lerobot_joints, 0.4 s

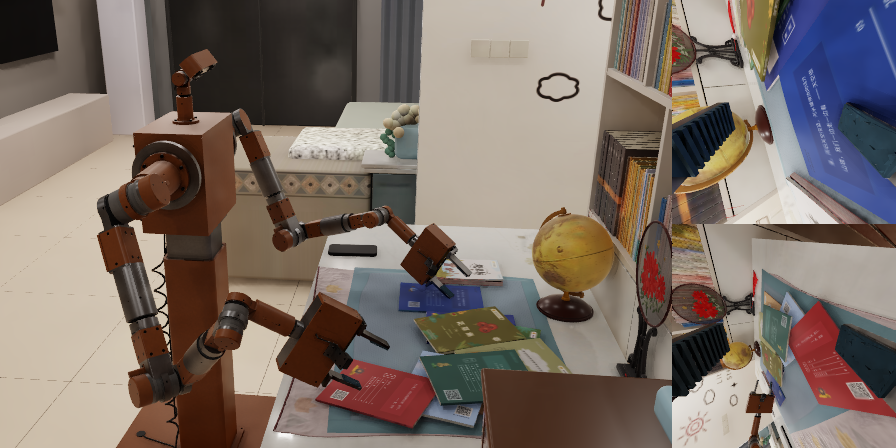R joints 116 -62 -52 -99 53 97 52, 516 -539 161, 79 29 -54, -51 -18 -84, 88. L joints -115 -102 117 -83 -3 52 93, 714 81 57, 73 -45 -51, -43 28 -86, 87. Torso joints 65. Base. Head 0 52. Camera 602 -1717 877, -12 93 -34, 99 12 0
{"right_j1.pos": 116.0, "right_j2.pos": -62.3, "right_j3.pos": -52.0, "right_j4.pos": -98.5, "right_j5.pos": 53.3, "right_j6.pos": 96.7, "right_j7.pos": 51.7, "right_grip.pos": 100, "left_j1.pos": -115.3, "left_j2.pos": -101.8, "left_j3.pos": 117.1, "left_j4.pos": -83.4, "left_j5.pos": -3.5, "left_j6.pos": 52.0, "left_j7.pos": 92.7, "left_grip.pos": 99, "t1.pos": 65.1, "forward.pos": 0.0, "left.pos": 0.0, "turn_left.pos": 0.0, "pan.pos": 0.0, "tilt.pos": 52.0}

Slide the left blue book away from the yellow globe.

{"right_j1.pos": 116.0, "right_j2.pos": -62.3, "right_j3.pos": -52.0, "right_j4.pos": -98.5, "right_j5.pos": 53.3, "right_j6.pos": 96.7, "right_j7.pos": 51.7, "right_grip.pos": 100, "left_j1.pos": -112.6, "left_j2.pos": -101.8, "left_j3.pos": 117.9, "left_j4.pos": -87.7, "left_j5.pos": -1.9, "left_j6.pos": 54.1, "left_j7.pos": 92.0, "left_grip.pos": 100, "t1.pos": 65.1, "forward.pos": 0.0, "left.pos": 0.0, "turn_left.pos": 0.0, "pan.pos": 0.0, "tilt.pos": 51.9}
